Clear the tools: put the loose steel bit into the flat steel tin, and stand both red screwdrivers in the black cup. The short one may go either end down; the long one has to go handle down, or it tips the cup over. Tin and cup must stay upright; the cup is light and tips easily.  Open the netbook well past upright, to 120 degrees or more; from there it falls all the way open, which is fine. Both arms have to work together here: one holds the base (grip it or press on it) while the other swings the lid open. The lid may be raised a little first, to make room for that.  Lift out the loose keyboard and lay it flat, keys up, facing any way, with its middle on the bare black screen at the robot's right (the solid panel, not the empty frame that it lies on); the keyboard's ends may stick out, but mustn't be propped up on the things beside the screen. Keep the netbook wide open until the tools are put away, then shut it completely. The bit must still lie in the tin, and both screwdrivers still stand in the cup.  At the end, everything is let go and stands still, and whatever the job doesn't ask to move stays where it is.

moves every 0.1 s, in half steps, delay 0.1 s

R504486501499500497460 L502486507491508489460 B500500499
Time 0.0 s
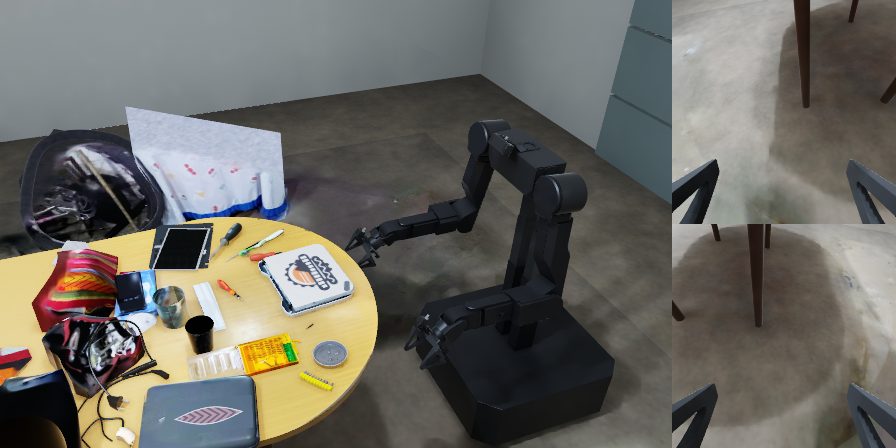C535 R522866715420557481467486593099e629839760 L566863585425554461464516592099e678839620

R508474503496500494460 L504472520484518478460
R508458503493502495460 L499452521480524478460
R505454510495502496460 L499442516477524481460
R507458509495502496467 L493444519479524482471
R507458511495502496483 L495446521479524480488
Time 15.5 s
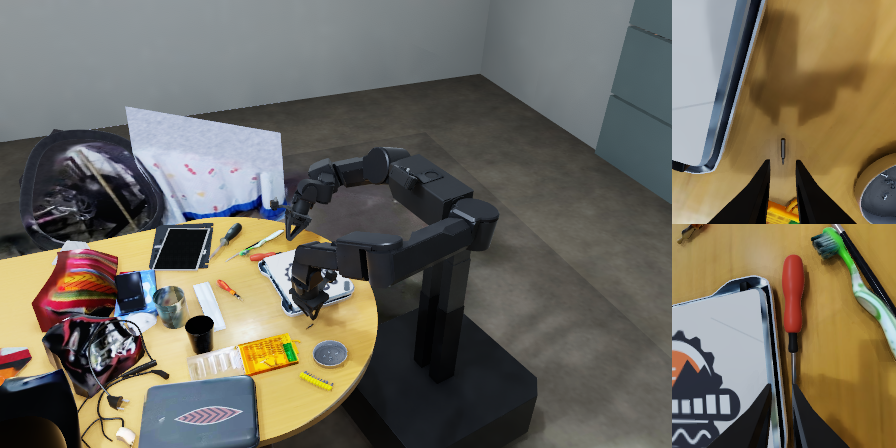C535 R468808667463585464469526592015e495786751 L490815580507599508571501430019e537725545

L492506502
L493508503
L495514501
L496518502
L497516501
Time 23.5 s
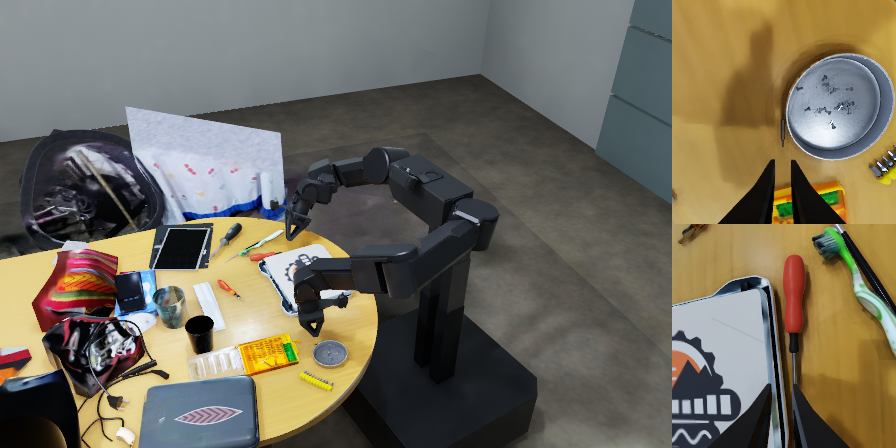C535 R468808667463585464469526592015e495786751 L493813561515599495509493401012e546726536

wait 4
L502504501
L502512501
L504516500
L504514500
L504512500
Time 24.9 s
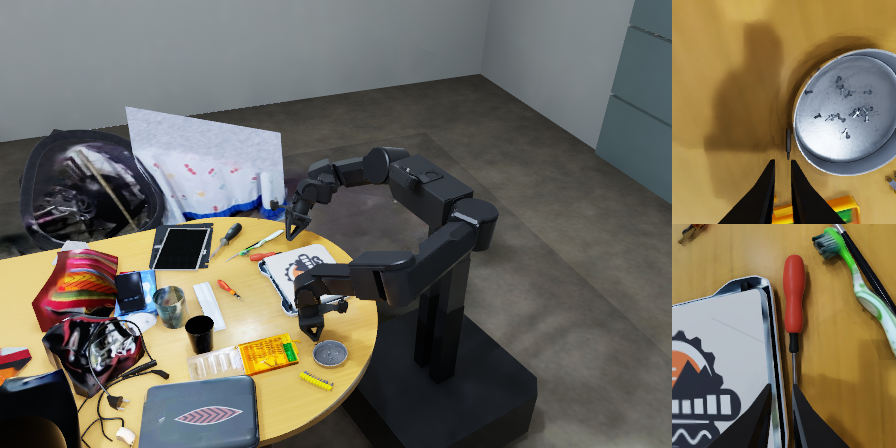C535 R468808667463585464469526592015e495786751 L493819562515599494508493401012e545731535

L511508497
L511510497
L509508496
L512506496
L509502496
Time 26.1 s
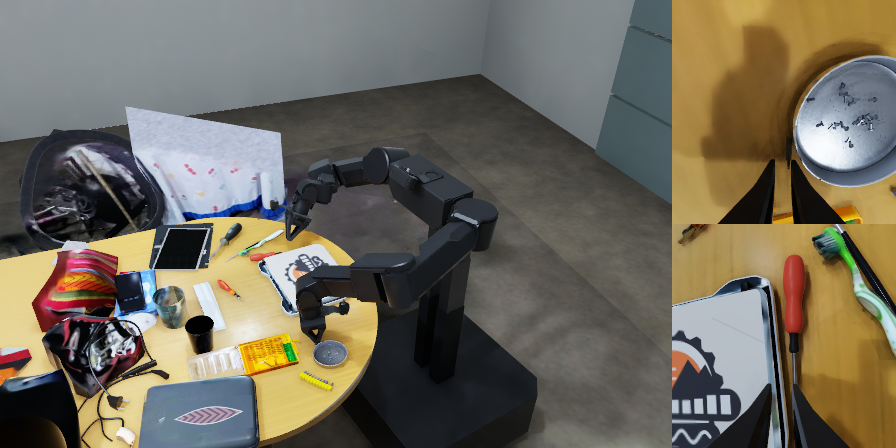C535 R468808667463585464469526592015e495786751 L494820562515599495509493401012e545732535

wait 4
L503500495500500500507
L506502494500500500507
L506506494
L505510499
L503512499
L504516500e502520492
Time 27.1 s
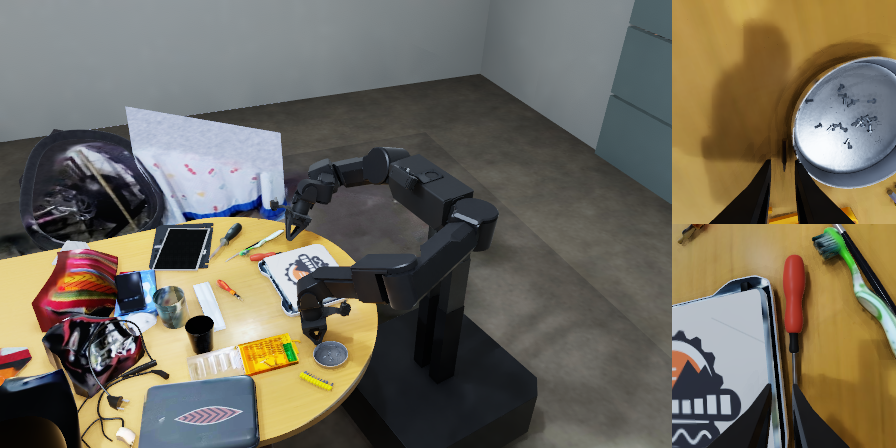C535 R468808667463585464469526592015e495786751 L495821561514599495509494401018e546733534

L505518499e502522492
L504516505
L500500500500500500500
hold
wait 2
L500500500500500500482
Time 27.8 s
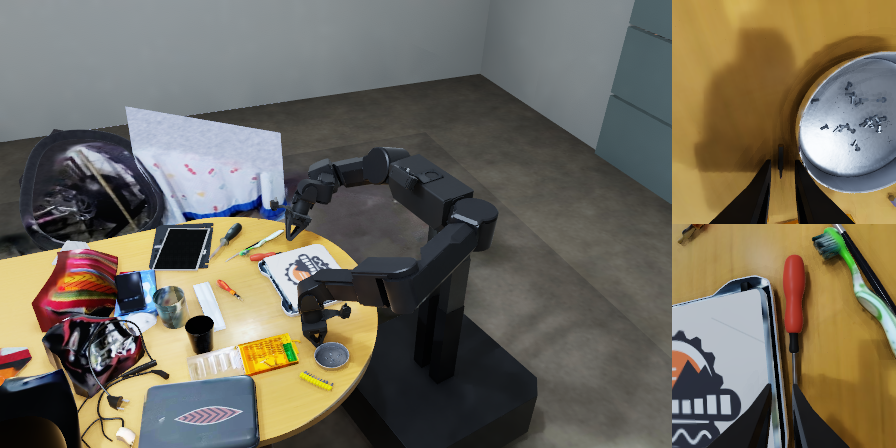C535 R468808667463585464469526592015e495786751 L495822560513599494509492401018e546735533

L500500500500500500482
L500500500500500500494
hold
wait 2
L500488500
L500476500
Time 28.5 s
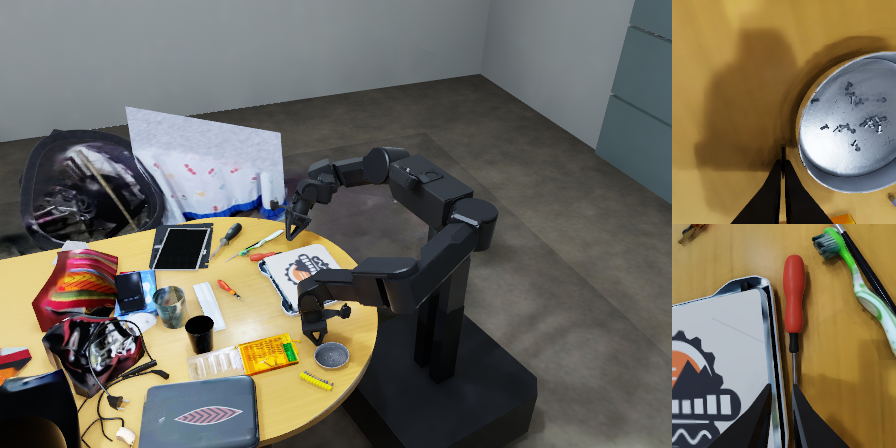C535 R468808667463585464469526592015e495786751 L495822560514599494509493401003e547734533

L500450500
L496422500
L491440499
L493474500
hold
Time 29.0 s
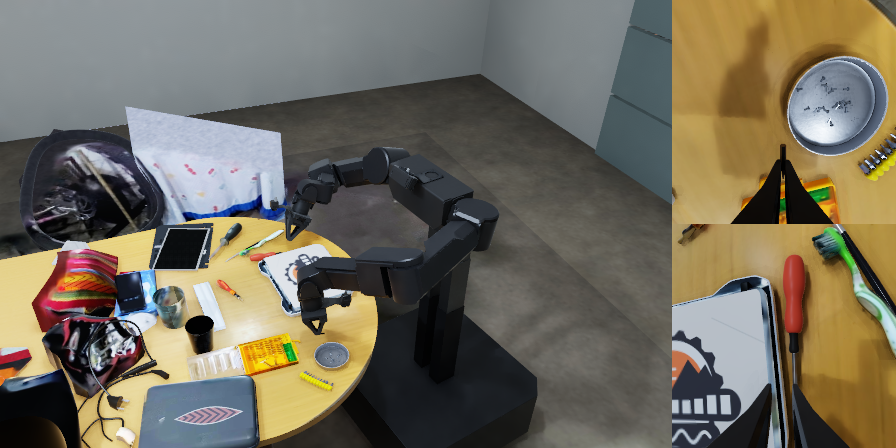C535 R468808667463585464469526592015e495786751 L495811560513599493509492401003e549728533

L503504502
L503504502
hold
hold
hold
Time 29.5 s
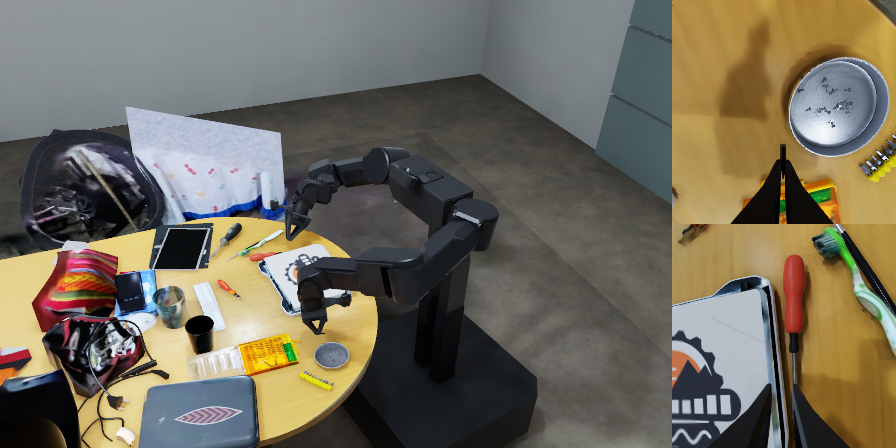C535 R468808667463585464469526592015e495786751 L495811560513599493509492401003e549728533

hold
L519500476
L537500454
L545498441
L539520446
L530536457
L524536472
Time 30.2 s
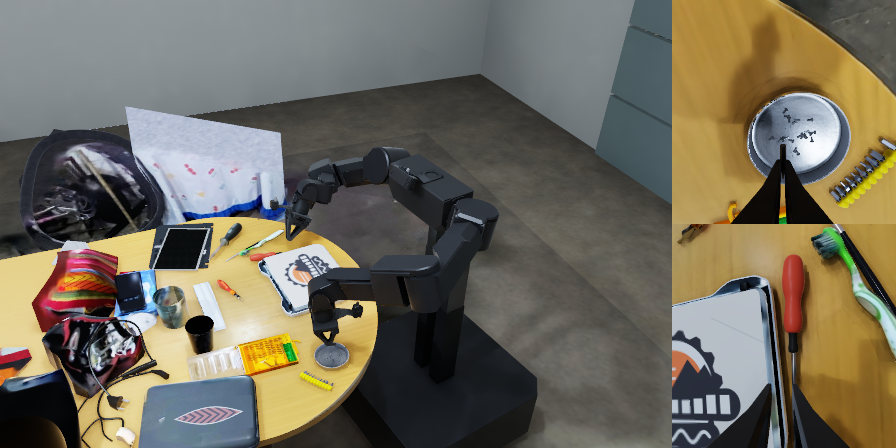C535 R468808667463585464469526592015e495786751 L503814550513599494509493401003e558729527

L517534487
L502526497
L498518499
L498514496
L497506498497502501514e499512497
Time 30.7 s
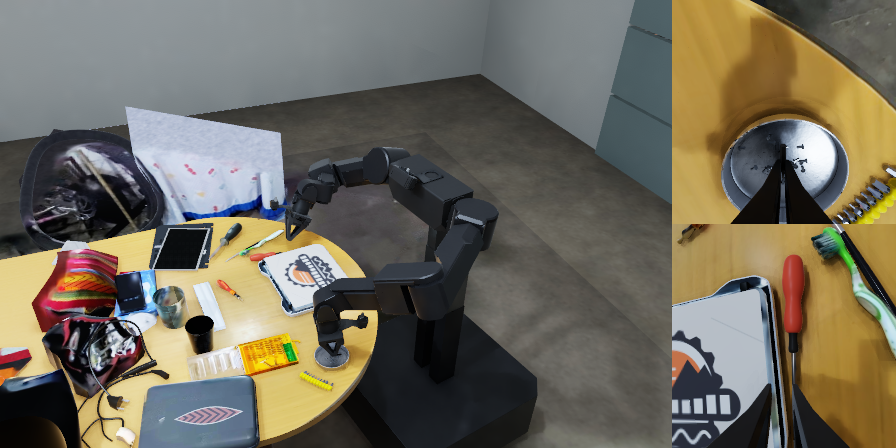C535 R468808667463585464469526592015e495786751 L506820548514599495509494401003e560732525

L497502498497502501512e499510497
L496502502502500501508
L493496496
L493496496
L495496497
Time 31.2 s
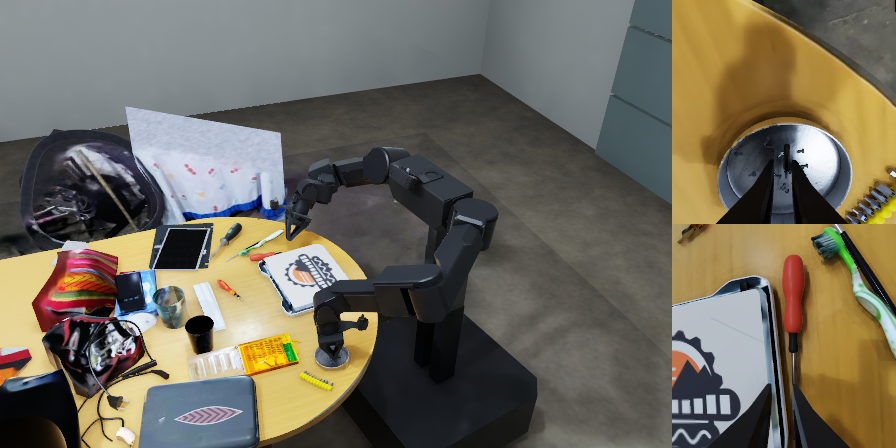C535 R468808667463585464469526592015e495786751 L506821548514599494508493401013e560733524

L497482498
L498466499
L497424498
L494386499
L492418502
L495472504
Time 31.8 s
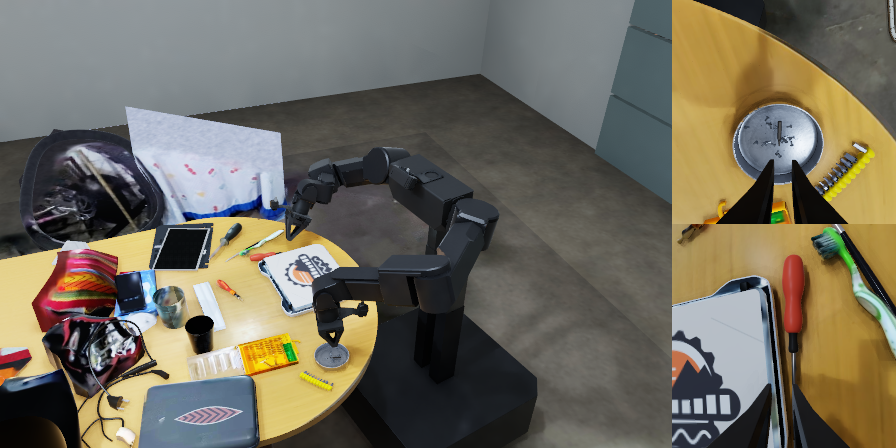C535 R468808667463585464469526592015e495786751 L505806547514599494509493401013e563726524

L506510506
L507510504
L506506501
L505506503
L503504502
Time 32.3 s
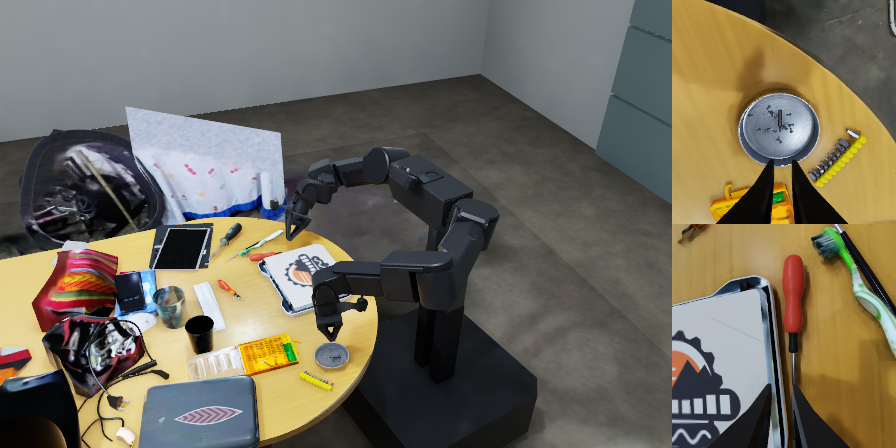C535 R468808667463585464469526592015e495786751 L505804548512599494509493401013e564724525

hold
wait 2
R496504500
R493510500503496499500
R493514500504494500500e496482507
R488518504505498499500e493476508
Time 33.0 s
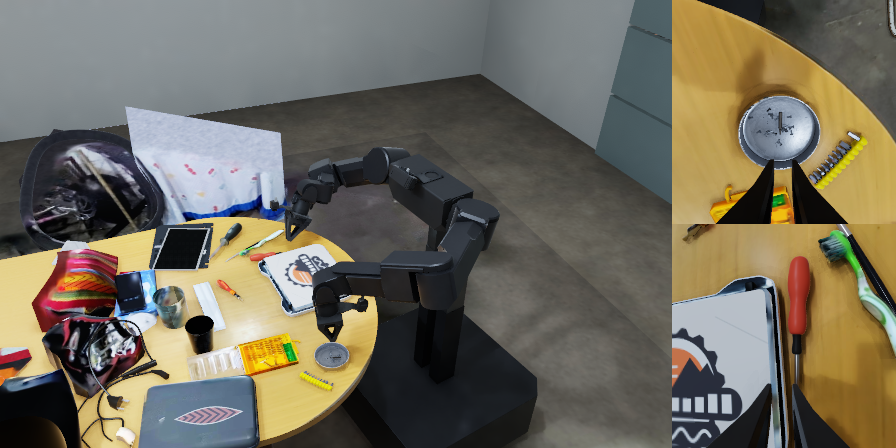C535 R468808666463585462466525591015e495786751 L505805548513599494509493401013e564724525

R492512509507500500500
R486508503504500500500
R487510502506496501500
R485512502506498501500
R485512502505498503500e492478505
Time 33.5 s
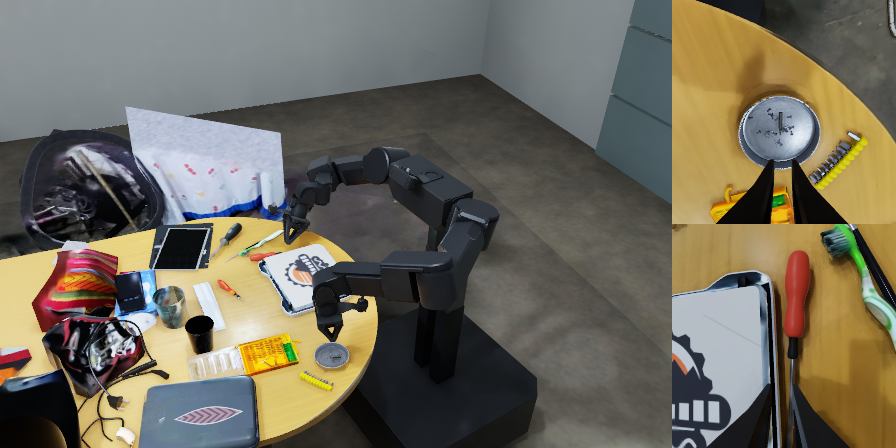C535 R467811666465587465463522590015e495784752 L505805548513599494509493401013e564724525

R488508504e492478505
R490508508
R491512504504500500500
R492518502
R492520502503498499500
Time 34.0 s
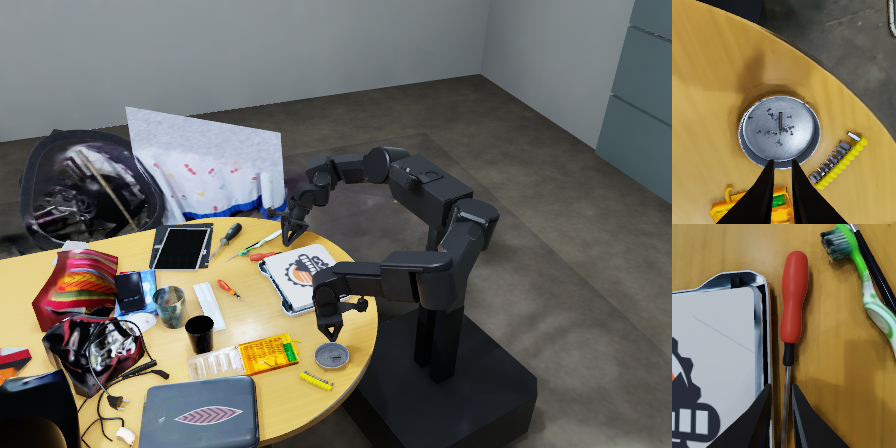C535 R466814666464587466461519590015e494782753 L505805548513599494509493401013e564724525

R492514502
R497518505
R501520503
R501524503
R501524503
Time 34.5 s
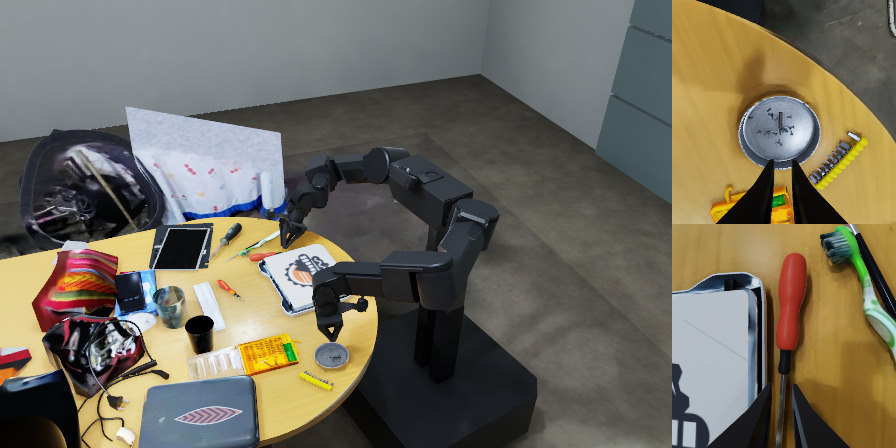C535 R464815666463586466460518590015e494782753 L505805548513599494509493401013e564724525

R502520501
R504514500
R503510499
R503510499
R503510499
R503510499
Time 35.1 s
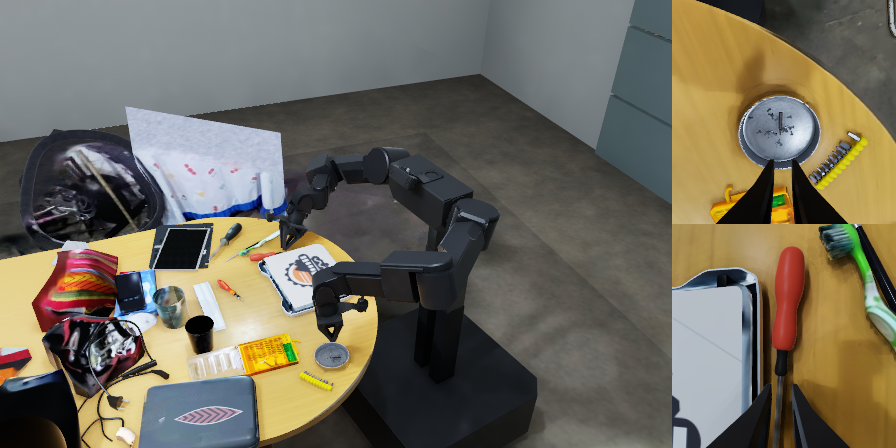C535 R464817666463587467460518590015e495782753 L505805548513599494509493401013e564724525

R502508501
R500504500
hold
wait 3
R500506500
R499512502
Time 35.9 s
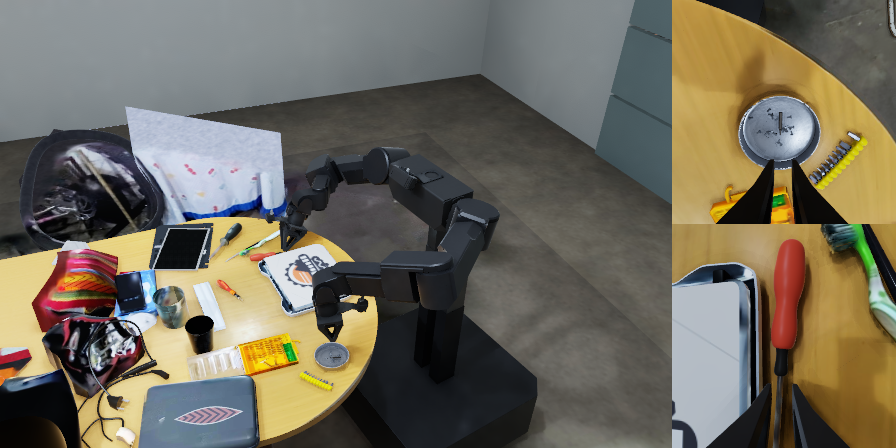C535 R464818666464587467461518590015e495783753 L505805548513599494509493401013e564724525

R501516503
R501514503
R500512500
R500514500
R500514500
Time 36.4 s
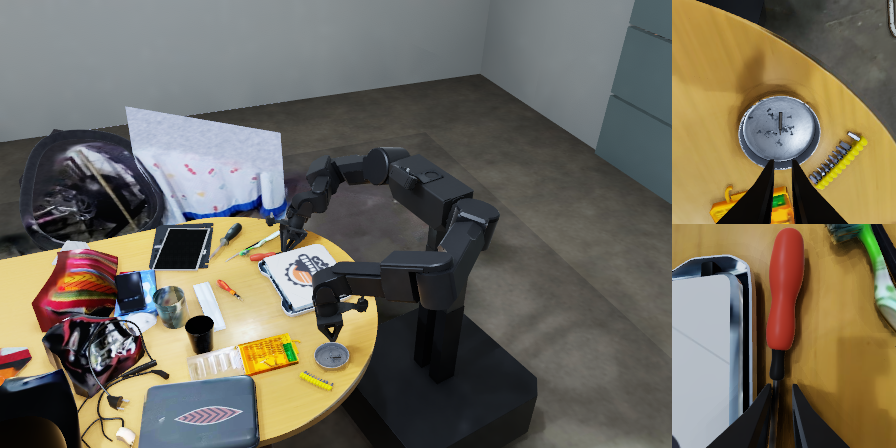C535 R464821666464587467460518590015e496784753 L505805548513599494509493401013e564724525

R500500500
R500500500500500500500
hold
hold
R500500500500500500484
R500500500500500500484
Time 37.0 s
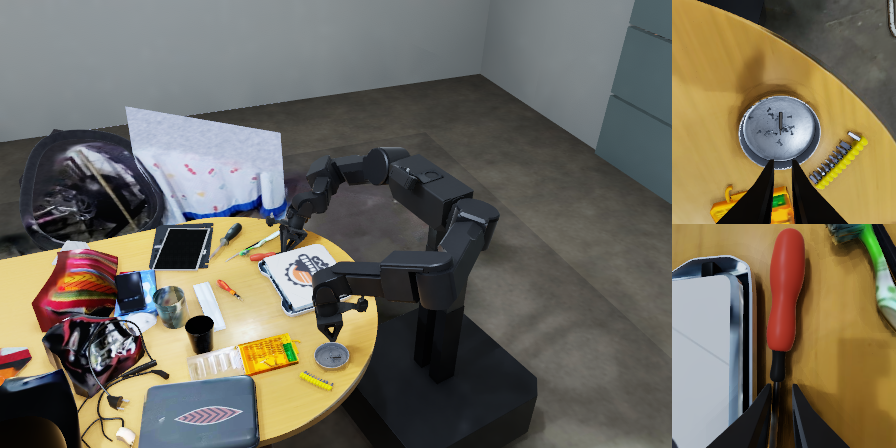C535 R464822666463587466460518590010e496785753 L505805548513599494509493401013e564724525

hold
hold
hold
R500488500
R500476500
R500446500
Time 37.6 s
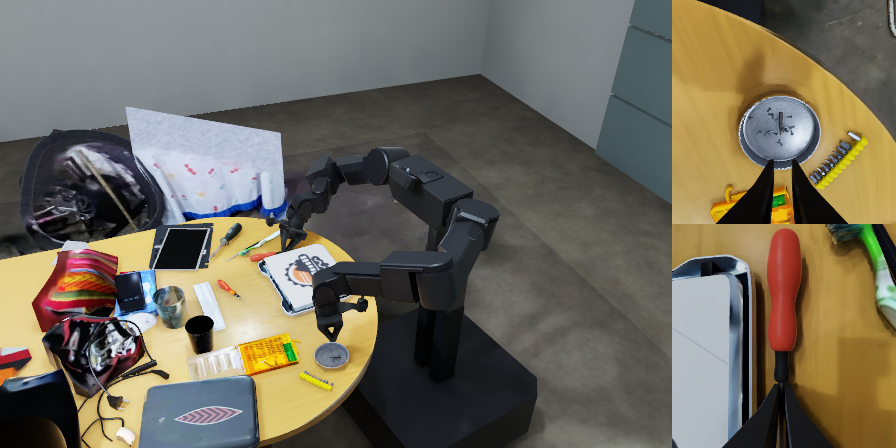C535 R464821666464587467461518590005e496784753 L505805548513599494509493401013e564724525

R497418498
R496430495498496508496
R497466498499496509496
R502490501
R504492500
